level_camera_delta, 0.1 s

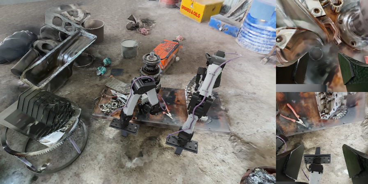R 443 682 730, 16 88 44, 94 0 -34, 87. L 49 1029 810, -43 51 75, 85 -4 52, 68. Camera 1095, 1 72 70, 100 -1 0

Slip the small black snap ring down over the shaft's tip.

R500500500 L486504496497499505501
